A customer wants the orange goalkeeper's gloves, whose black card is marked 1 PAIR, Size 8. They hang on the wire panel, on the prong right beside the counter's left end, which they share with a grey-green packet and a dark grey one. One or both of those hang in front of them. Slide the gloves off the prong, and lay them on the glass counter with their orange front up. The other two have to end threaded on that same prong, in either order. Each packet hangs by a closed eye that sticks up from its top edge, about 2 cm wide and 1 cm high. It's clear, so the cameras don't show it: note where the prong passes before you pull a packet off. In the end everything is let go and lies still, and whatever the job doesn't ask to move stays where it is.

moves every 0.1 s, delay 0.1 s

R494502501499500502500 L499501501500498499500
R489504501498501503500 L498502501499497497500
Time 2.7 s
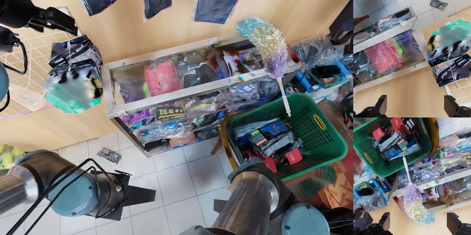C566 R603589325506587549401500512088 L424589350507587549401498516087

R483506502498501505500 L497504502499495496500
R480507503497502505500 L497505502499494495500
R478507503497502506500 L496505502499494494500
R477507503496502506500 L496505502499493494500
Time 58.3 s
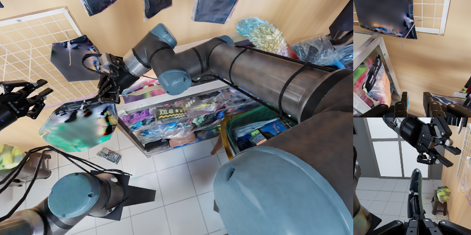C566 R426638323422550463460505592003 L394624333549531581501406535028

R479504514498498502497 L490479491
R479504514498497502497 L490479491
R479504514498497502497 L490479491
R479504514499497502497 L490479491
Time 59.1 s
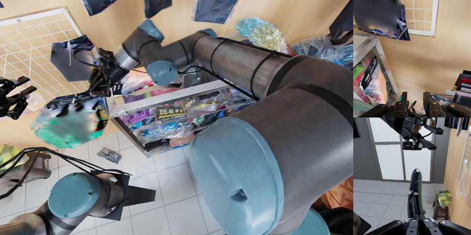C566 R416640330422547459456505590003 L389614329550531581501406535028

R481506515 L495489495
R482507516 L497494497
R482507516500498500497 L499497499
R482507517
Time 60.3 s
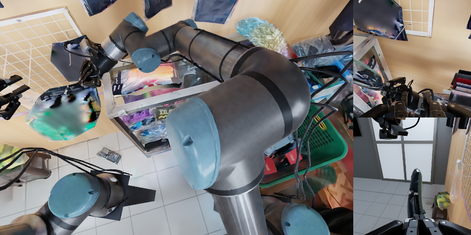C566 R404644342424548456452504588003 L388611327550530581500406535028

R487510520503501496497
R487510520503501496497
R487510520503501496497
R488510520503502496497
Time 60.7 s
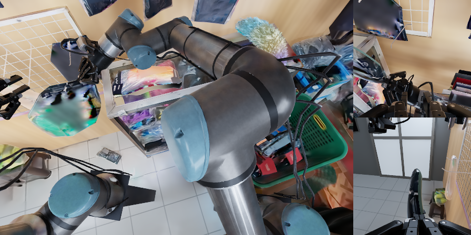C566 R401647347425551458453503588003 L388611327550530581500406535028

R488509521503503496497
R489509521504503496497
R489509522504504496497
R489509522504504495497
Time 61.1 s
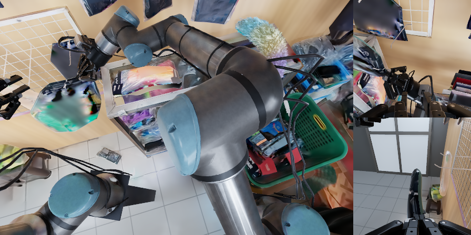C566 R398649352426555462455502589003 L388611327550530581500406535028

R489509522504504495497
R490508521504504495497
R490508520504503496497
R492507517504503496497
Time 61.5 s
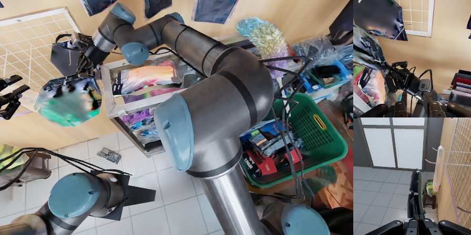C566 R396650357427559466458501591003 L388611327550530581500406535028

R494506516503502497497
R496504515
R497504515
R498503514
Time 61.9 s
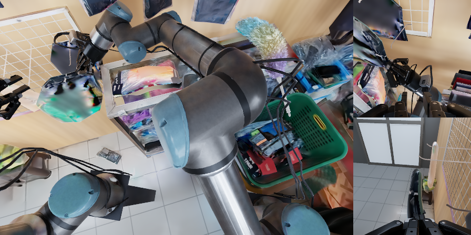C566 R395651361428562469460500592003 L388611327550530581500406535028

R499503513
R500503512
R500503511
R500503510
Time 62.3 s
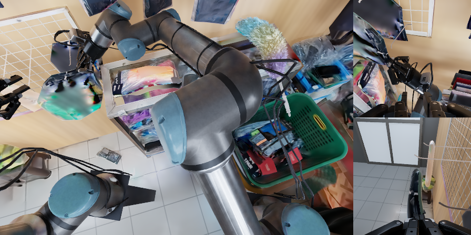C566 R394652364428562469460500592003 L388611327550530581500406535028

R500502509
R500502509
R500502508
R500502507
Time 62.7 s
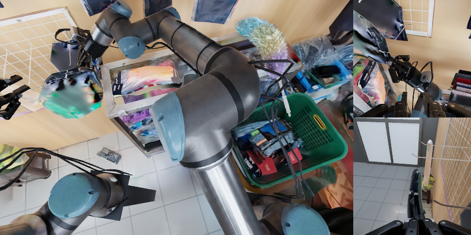C566 R394652366428562469460500592003 L388611327550530581500406535028

R500502506
R500502506
R500502505
R500502505
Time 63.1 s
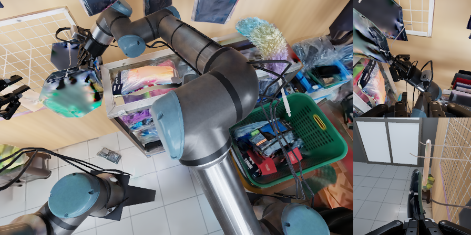C566 R394652367428562469460500592003 L388611327550530581500406535028

R500502505
R500502505
R500502505
R500502505
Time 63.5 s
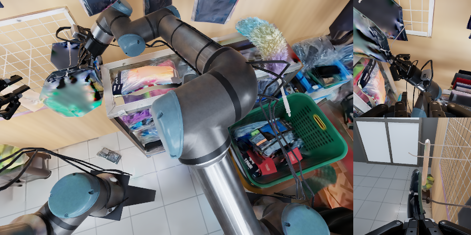C566 R394652368428562469460500592003 L388611327550530581500406535028

R500502505
R501502505
R501502505
R501502504
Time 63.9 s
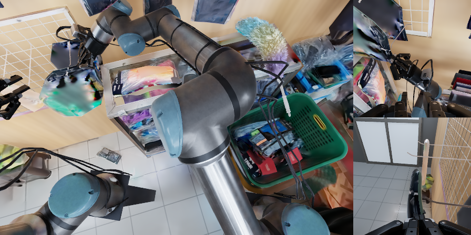C566 R394652369428562469460500592003 L388611327550530581500406535028

R501502503
R501502503
R501501502
R500501502
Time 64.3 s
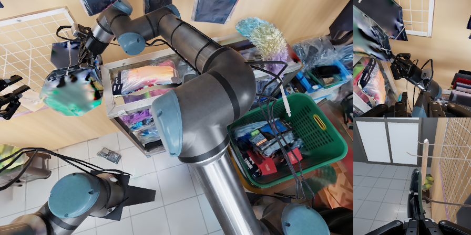C566 R394652369428562469460500592003 L388611327550530581500406535028

hold
hold
hold
hold
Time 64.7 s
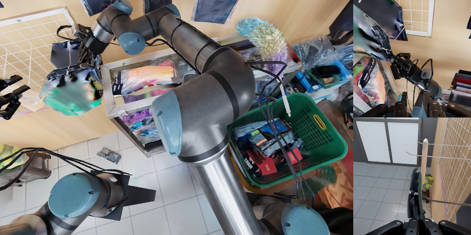C566 R394653370428562469460500592003 L388611327550530581500406535028

hold
R500500500
R500500501
R500500502
R499500503
R499500504
R499500504
R499500503
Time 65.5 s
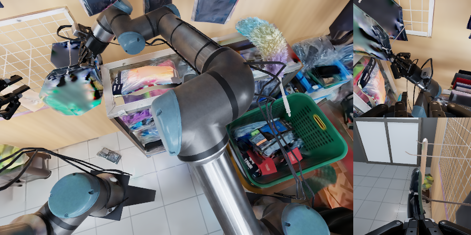C566 R394653371428562469460500592003 L388611327550530581500406535028

R499500503
R499500503
R499500504
R499500504
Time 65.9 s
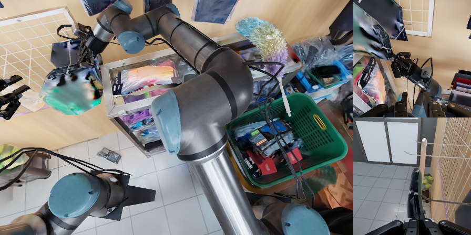C566 R394653371428562469460500592003 L388611327550530581500406535028

R499500504
R499499503
R499500503
R499500503
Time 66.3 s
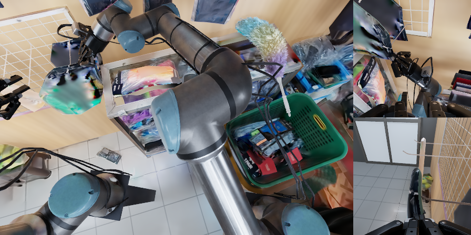C566 R394653372428562469460500592003 L388611327550530581500406535028

R499501503
R499501503
R499501503
R499502503
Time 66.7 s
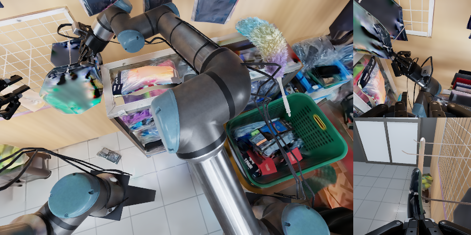C566 R393653373428562469460500592003 L388611327550530581500406535028

R499502504
R499502504
R499502504
R499501503
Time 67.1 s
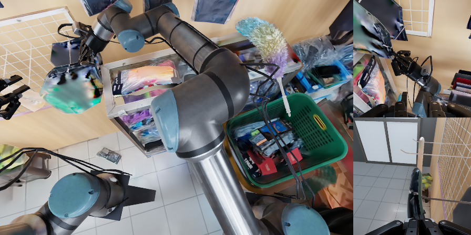C566 R393654374428562469460500592003 L388611327550530581500406535028

R499501503
R499501503
R499501503
R499501503
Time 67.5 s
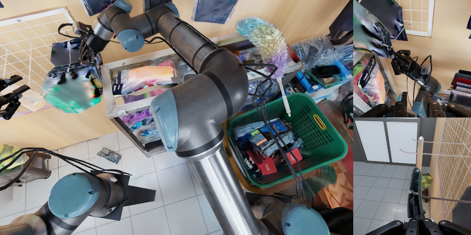C566 R393654374428562469460500592003 L388611327550530581500406535028

R499501504
R499501504
R499501504
R499501504
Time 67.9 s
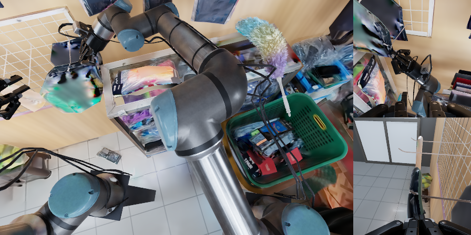C566 R393655375428562469460500592003 L388611327550530581500406535028

R499501504
R499501504
R499500503
R499500503
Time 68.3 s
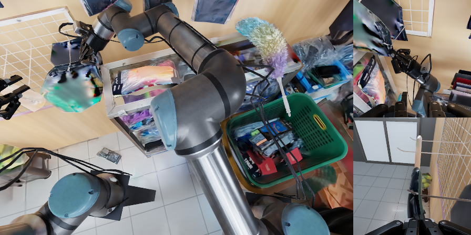C566 R392655376428562469460500592003 L388611327550530581500406535028

R499500503
R498500504
R498500504
R498499504
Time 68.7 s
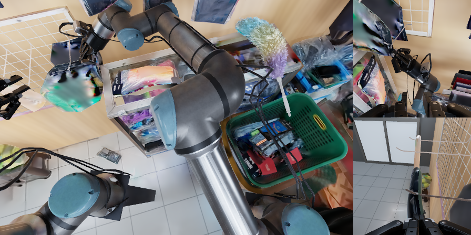C566 R392655377428562469460500592003 L388611327550530581500406535028

R498499504
R499499503
R499500502
R500501501
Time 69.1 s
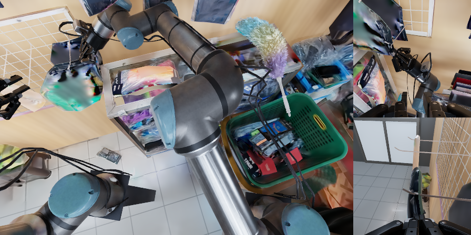C566 R392655378428562469460500592003 L388611327550530581500406535028

R500502501
R500503501
R500503501
R500504501
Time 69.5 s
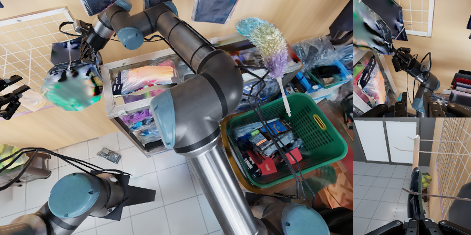C566 R392656378428562469460500592003 L388611327550530581500406535028

R500504501
R500504500
R500504500
R500503500
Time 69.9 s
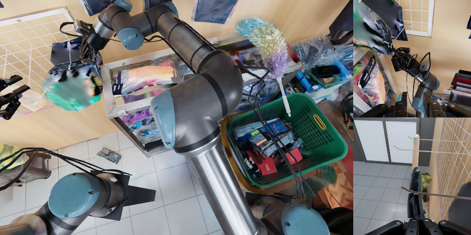C566 R392656379428562469460500592003 L388611327550530581500406535028

R500500500
hold
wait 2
R500500500500500500534
R500500500500500500534
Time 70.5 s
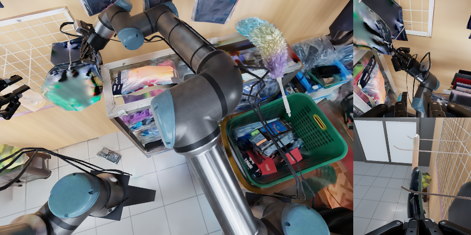C566 R392656379428562469460500592003 L388611327550530581500406535028

R500500500500500500534
R500500500500500500534
R500500500500500500519
hold
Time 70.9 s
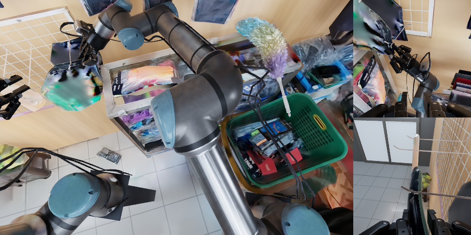C566 R392656379428562469460500592035 L388611327550530581500406535028

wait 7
R499476500497500507500
R499453500495500513500
R500453495495500513500
R502459490496500510500
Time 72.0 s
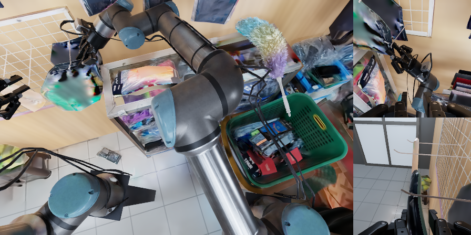C566 R392653379426558468460500592037 L388611327550530581500406535028

R504472487497500506500
R504483485499500503500
R504489485
R504492486
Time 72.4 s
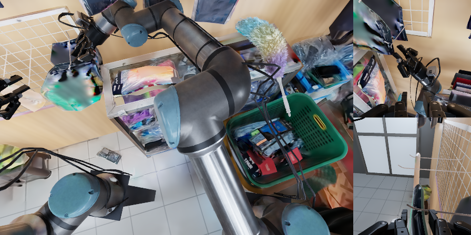C566 R393645376422552466460500592037 L388611327550530581500406535028

R503493487
R503494488
R502495488
R502495489
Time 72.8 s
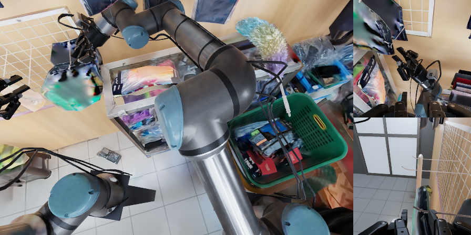C566 R394645373422552466460500592037 L388611327550530581500406535028

R502496490
R501496491
R501496492
R501496493
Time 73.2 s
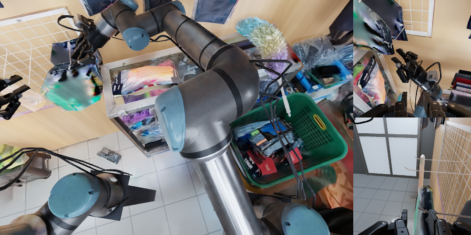C566 R394644371422552466460500592037 L388611327550530581500406535028

R501496493
R501496494
R501496494
R501496494
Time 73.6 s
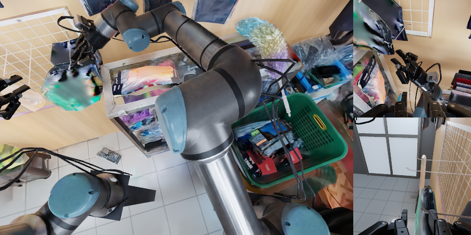C566 R395644370422552466460500592037 L388611327550530581500406535028

R500496494
R500496494
R500497495
R500497495
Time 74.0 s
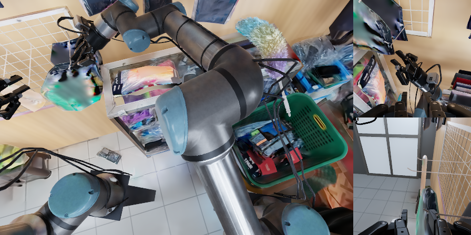C566 R395644369422552466460500592037 L388611327550530581500406535028

R501497495
R501497495
R501496494
R500496495
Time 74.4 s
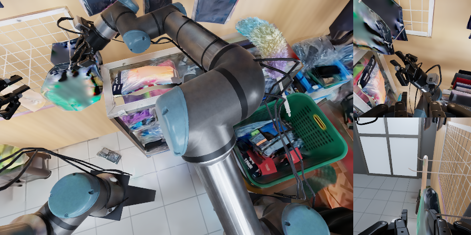C566 R395644368422552466460500592037 L388611327550530581500406535028

R500497496
R500497497
R500497498
R500497498
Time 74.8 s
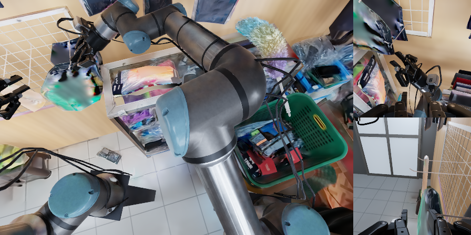C566 R395643367422552466460500592037 L388611327550530581500406535028

R499497499
R499497499
R499498499
hold
hold
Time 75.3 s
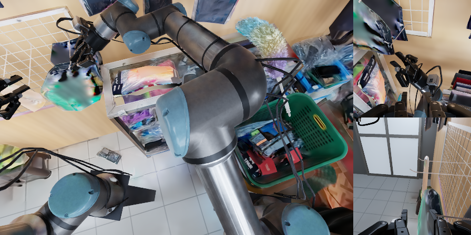C566 R395643367422552466460500592037 L388611327550530581500406535028

hold
hold
hold
hold
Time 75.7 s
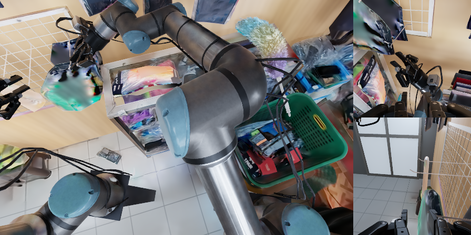C566 R395643367422552466460500592037 L388611327550530581500406535028

hold
hold
hold
hold
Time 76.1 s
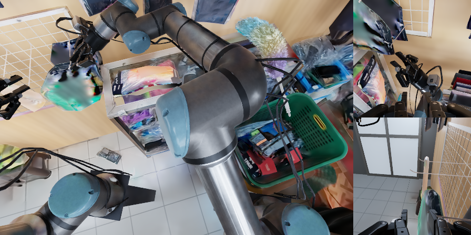C566 R395643367422552466460500592037 L388611327550530581500406535028

hold
hold
hold
hold
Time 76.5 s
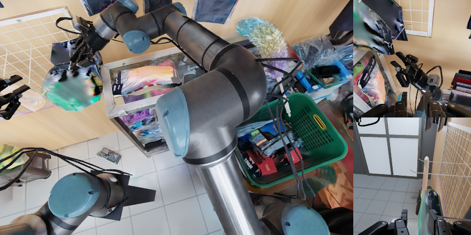C566 R395642367422552466460500592037 L388611327550530581500406535028

done
